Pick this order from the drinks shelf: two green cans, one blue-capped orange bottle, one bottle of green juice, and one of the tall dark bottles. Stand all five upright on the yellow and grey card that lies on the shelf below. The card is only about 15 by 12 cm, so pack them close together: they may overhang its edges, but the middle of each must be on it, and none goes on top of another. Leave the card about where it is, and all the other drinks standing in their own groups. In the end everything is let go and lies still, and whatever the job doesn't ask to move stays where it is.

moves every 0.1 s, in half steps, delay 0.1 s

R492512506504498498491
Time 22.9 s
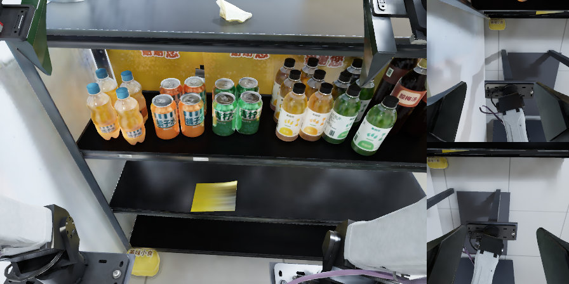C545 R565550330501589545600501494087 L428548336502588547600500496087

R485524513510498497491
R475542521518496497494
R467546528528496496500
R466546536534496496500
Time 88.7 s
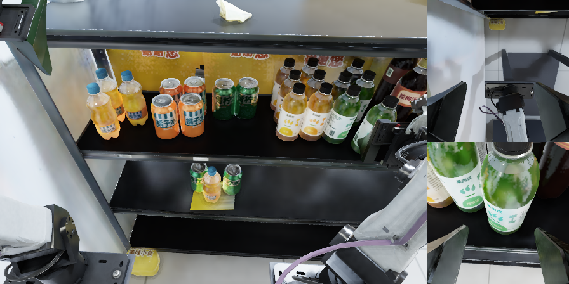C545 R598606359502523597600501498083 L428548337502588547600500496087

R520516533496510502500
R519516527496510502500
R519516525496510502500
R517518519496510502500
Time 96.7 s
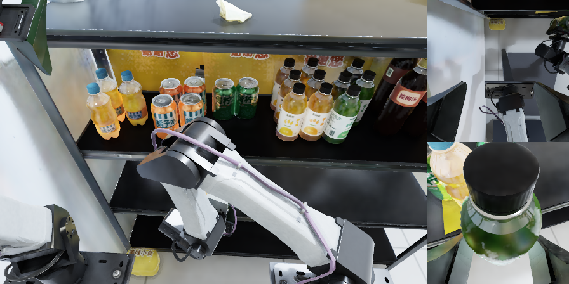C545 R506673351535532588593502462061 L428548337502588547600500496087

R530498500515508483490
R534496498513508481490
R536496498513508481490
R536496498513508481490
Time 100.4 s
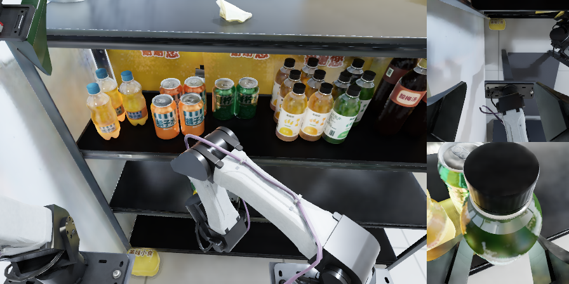C545 R521680366545522586589490456061 L428548337502588547600500496087

R467514528505490518490
R469510526505490518490
R469504526505490518490
R471502524505490516490
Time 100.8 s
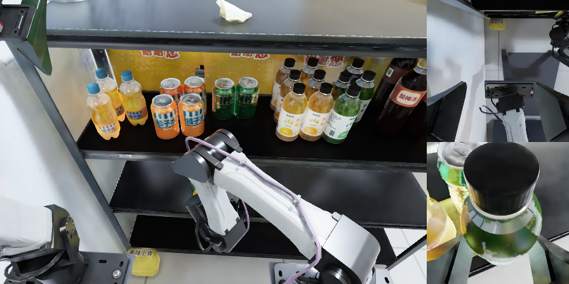C545 R520682366545522587589491456061 L428548337502588547600500496087

R471502524503490516490
R471502524503490516490
R471502522503490516490
R473502519503490514490
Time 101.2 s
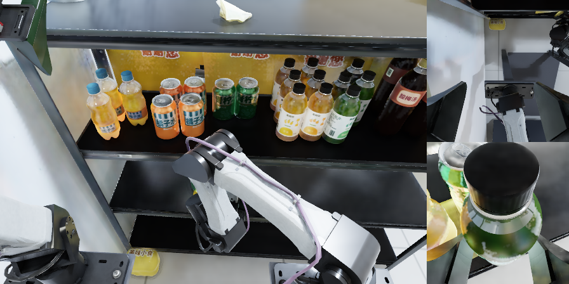C545 R520682367544522587590493456061 L428548337502588547600500496087

R477502513503490512490
R482502509500494508490
R490500505
R494500502
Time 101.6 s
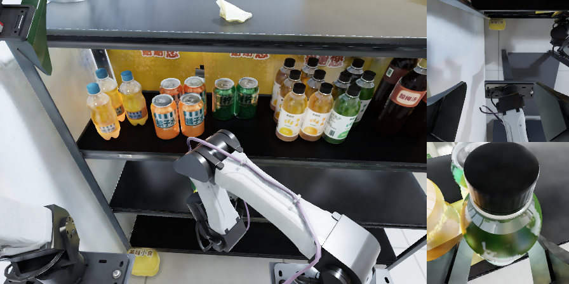C545 R517682369540523588591497459061 L428548337502588547600500496087

hold
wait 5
R498500500500498500514
R498500500500498500510
R498500500500498500509
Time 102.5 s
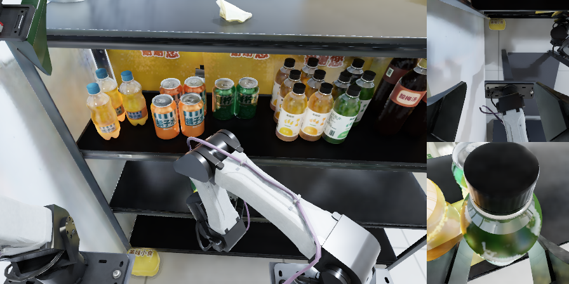C545 R517682369540524589591498459066 L428548337502588547600500496087

hold
hold
hold
R495498484
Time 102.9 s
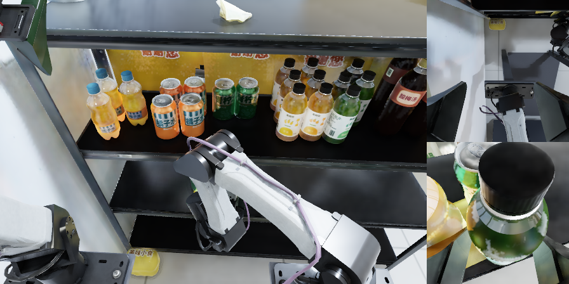C545 R517682369539524589592498460071 L428548337502588547600500496087

R488498469
R483498451
R475496437
R476484431
R484472435500504498500
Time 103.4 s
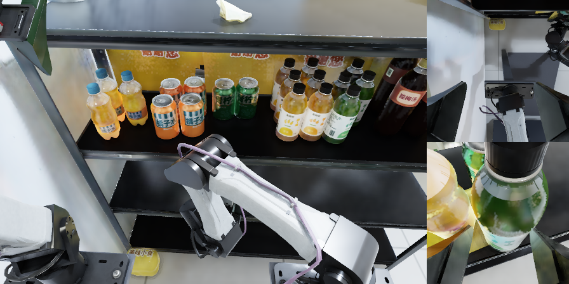C545 R512683363537524590593500462071 L428548337502588547600500496087

R505444438498504496509
R523426437496504494509
R543396440492502492506
R547376447490500493500
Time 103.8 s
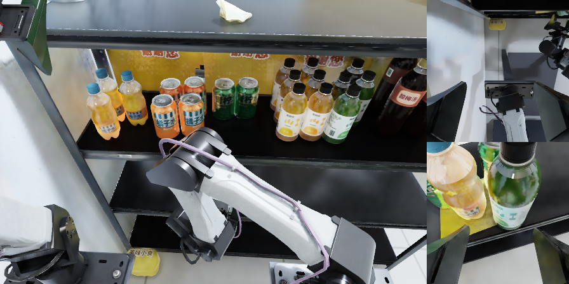C545 R508674355533528590594503465079 L428548337502588547600500496087

R554368459490498495500
R552372467488496495500
R557386473486496493500
R563396475483494489500
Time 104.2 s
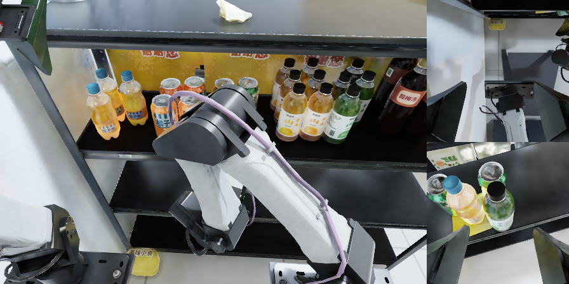C545 R512651350530531590594507466079 L428548337502588547600500496087

R571406480483494485500
R577414480485494483500
R579424484485494481500
R579430486487492479500
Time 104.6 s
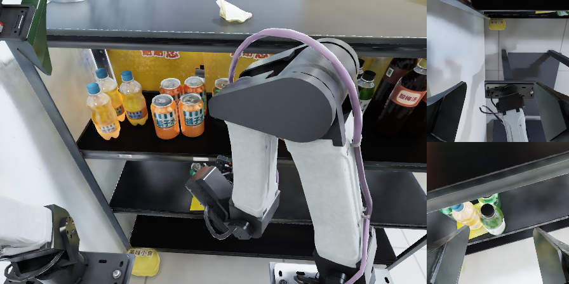C545 R521633349528534590594509467079 L428548337502588547600500496087

R582438490487494479500
R586444491487494477500
R588456497487496477500
R588466501485496475500
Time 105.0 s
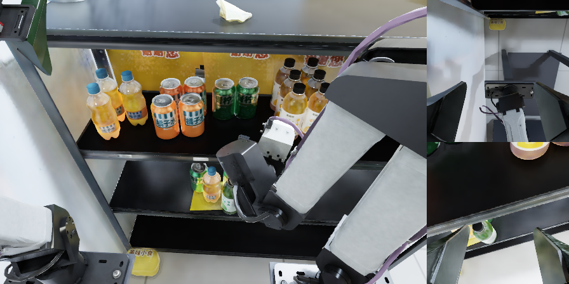C545 R532618351529532590593511466079 L428548337502588547600500496087

R584482503485498475500
R578492506483498479500
R576500506485498481500
R574502506485498485500
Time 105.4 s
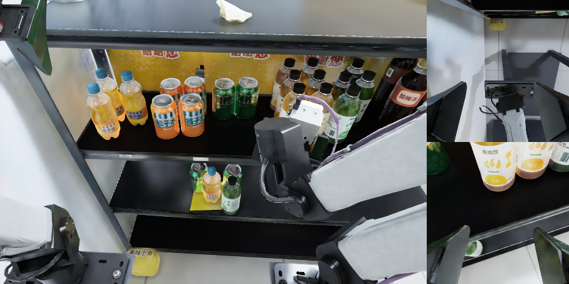C545 R545610355535530589592507461079 L428548337502588547600500496087

R572502506489498487500
R569498510493500490500
R569498508495500490500
R567492512500500492500
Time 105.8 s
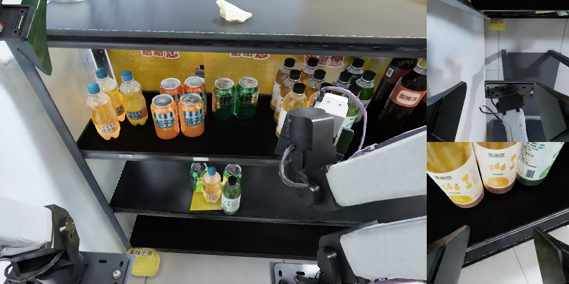C545 R560609357542532585589501455079 L428548337502588547600500496087

R567490510504500494500
R567490510506502494500
R569492508506502494500
R568494506506502494500
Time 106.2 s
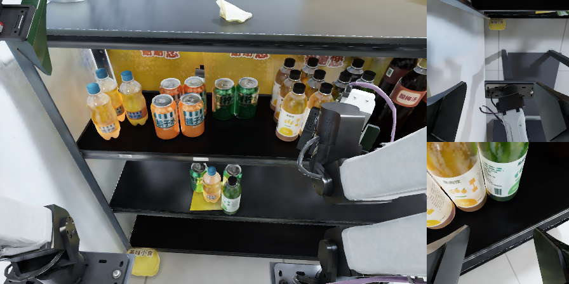C545 R573607358550530582585500448079 L428548337502588547600500496087

R568490504508502494500
R568488506510502491500
R569486510512502491500
R569484514512502491500
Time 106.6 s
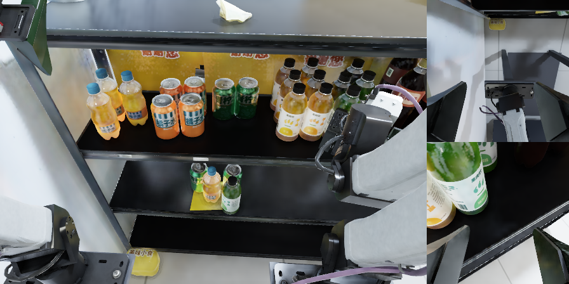C545 R587608356556528577581500441079 L428548337502588547600500496087

R570476526514500491500
R572466540517500489500
R548464541515496489500
R539466546513494489500
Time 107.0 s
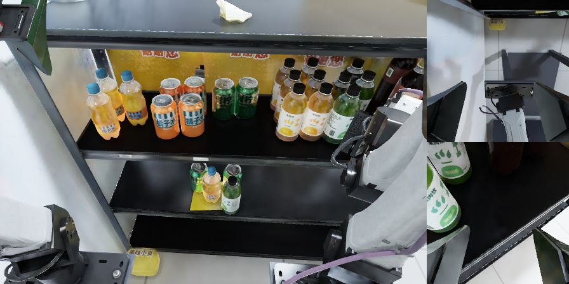C545 R599609357561527574577500436079 L428548337502588547600500496087

R533470546512494491500
R539478548510496491500
R528482535508496494500
R520484531506496494500
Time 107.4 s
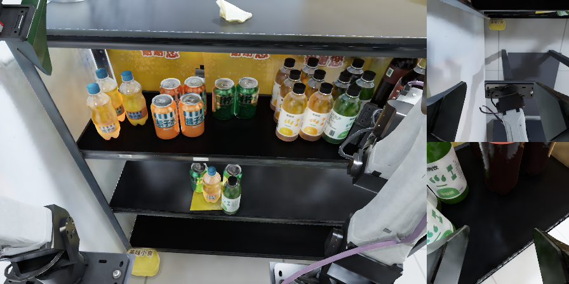C545 R605608362562523575577500437079 L428548337502588547600500496087

R516484529506496494500
R518486533504496496500
R518488529504496496500
R517490525502496496500
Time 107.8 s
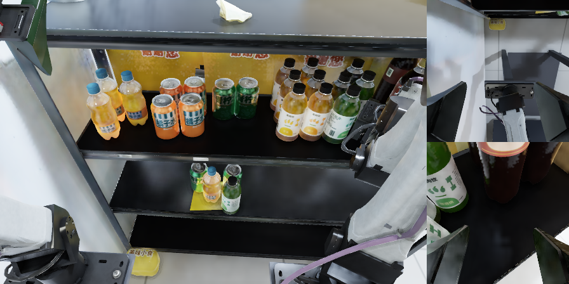C545 R607606366562521576578501437079 L428548337502588547600500496087

R513498521
R513500521
R511502519
R509504516
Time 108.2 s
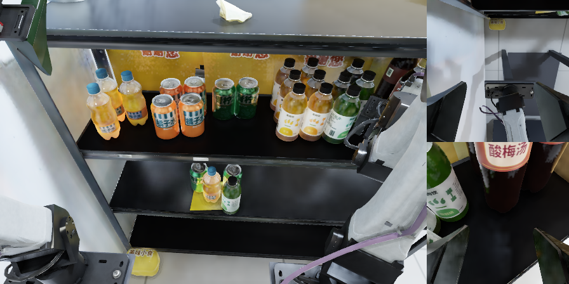C545 R609605369562520576578501437079 L428548337502588547600500496087

R505506510
R502506508
R502506506
R502506506
R502506506
R502506506
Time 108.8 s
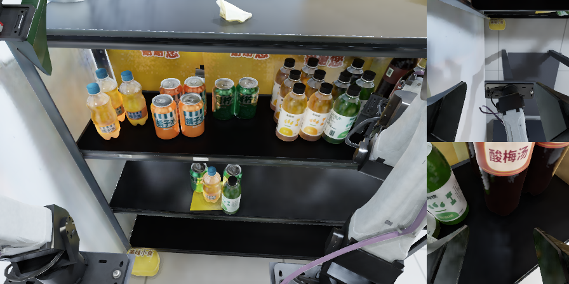C545 R610605369561519577578501438079 L428548337502588547600500496087

R500504504
hold
hold
hold
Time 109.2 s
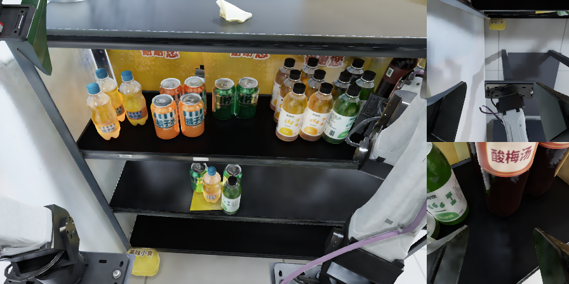C545 R610606370560520577579500438079 L428548337502588547600500496087

R513500513
R523498527
R536496544
R539498546
R530502536
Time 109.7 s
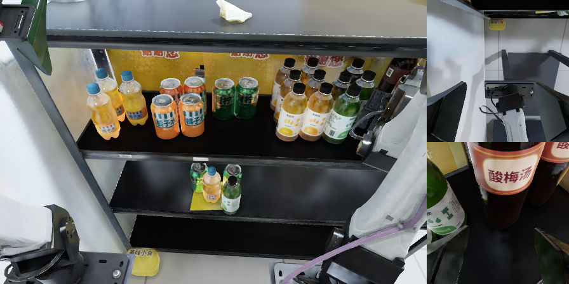C545 R614604375561519577579500438079 L428548337502588547600500496087

R523506527
R517510523
R517510523
R513508517
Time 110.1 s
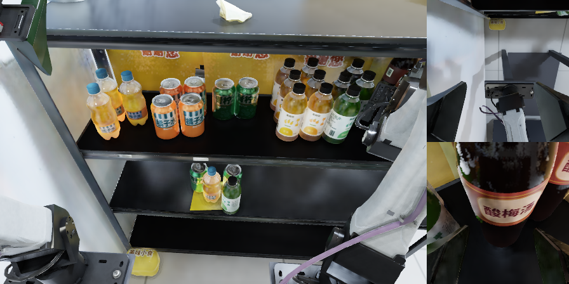C545 R619604381561519577579500438079 L428548337502588547600500496087

R511506513
R509504512
R511504513
R511504513
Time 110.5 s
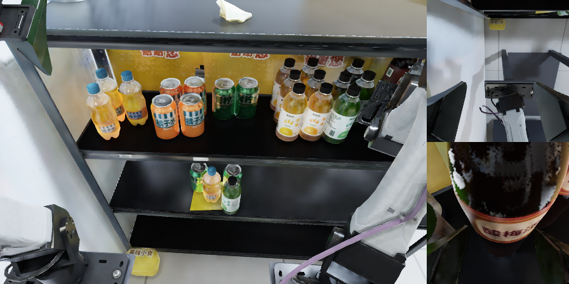C545 R621605384560520577579500438079 L428548337502588547600500496087

R511506513
R508506508
R504506504
R500506500
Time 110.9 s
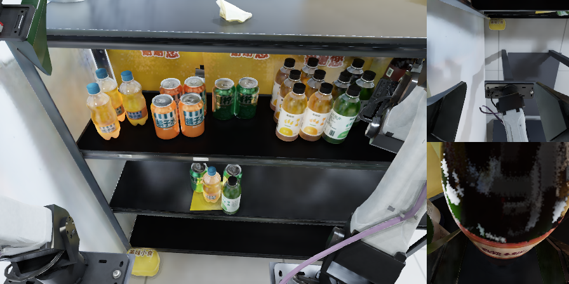C545 R622605386560520577579500438079 L428548337502588547600500496087

R500504500
hold
hold
hold
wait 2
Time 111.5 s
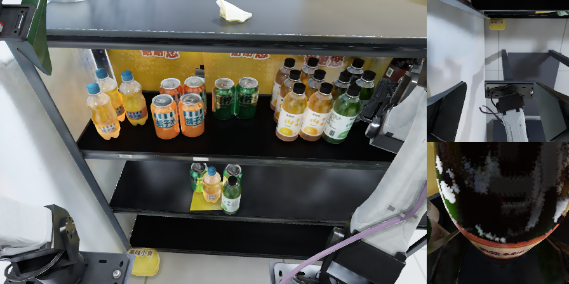C545 R622605385560520577579500438079 L428548337502588547600500496087

hold
R500500500502500500460
R500500500502500500460
R500500500502500500460
R498500502502500500460
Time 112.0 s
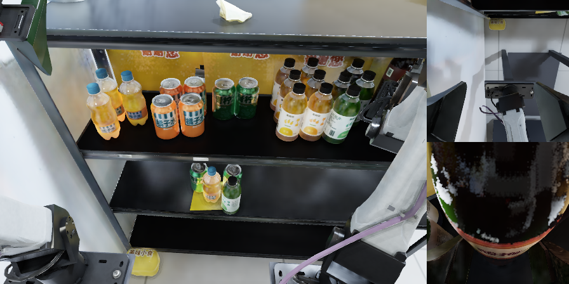C545 R622605385561520577579500438061 L428548337502588547600500496087

R498500502502500500460
R498498502502500500460
R498484498
R496470496
R487462481
R478454465504500498490
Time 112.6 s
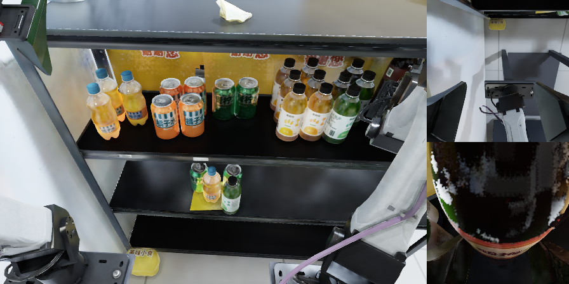C545 R622605385560520577579500438061 L428548337502588547600500496087

R467454442508500496490
R464452428514500491490
R466450422517498489490
R470446422519498487490
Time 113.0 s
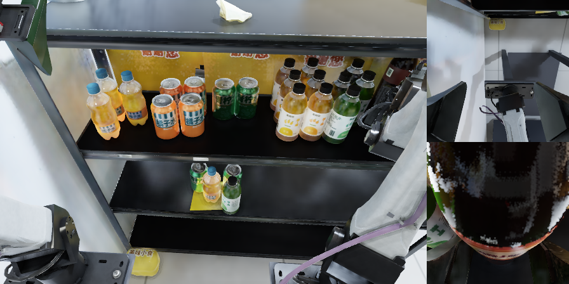C545 R617606377560523577579500439061 L428548337502588547600500496087

R472444423519498487490
R472442425517500485490
R468442428517498487490
R466440428515498487490
